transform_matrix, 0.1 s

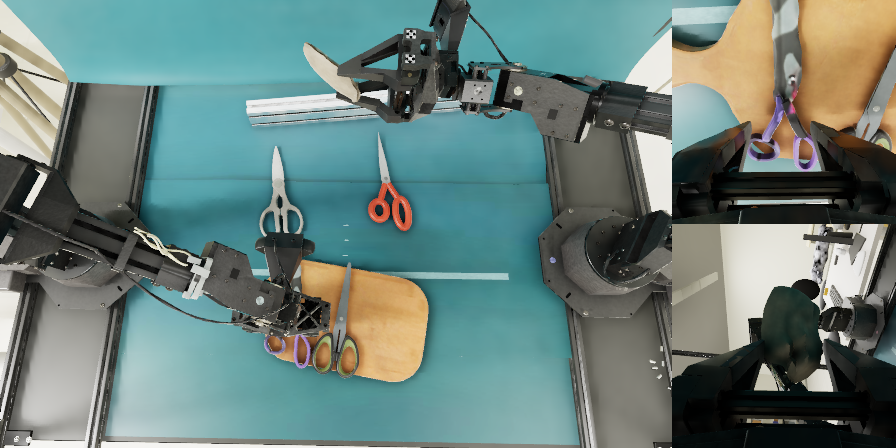R 165 -2 337, 5 100 1, 10 1 -99, 53. L -115 96 46, -2 -1 -100, -5 -100 1, 56. Camera -168 2 806, 29 1 -96, 2 -100 -1
right matrix: 0.993 0.101 0.052 0.165 -0.054 0.009 0.999 -0.002 0.101 -0.995 0.014 0.337; gripper: 0.053
left matrix: 0.999 -0.051 -0.019 -0.115 -0.051 -0.999 -0.011 0.096 -0.019 0.012 -1.000 0.046; gripper: 0.056

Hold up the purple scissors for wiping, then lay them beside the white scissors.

right matrix: 0.994 0.101 0.052 0.165 -0.053 0.010 0.999 -0.002 0.100 -0.995 0.015 0.337; gripper: 0.013
left matrix: 0.999 -0.051 -0.015 -0.111 -0.051 -0.999 0.001 0.098 -0.015 0.000 -1.000 0.035; gripper: 0.055
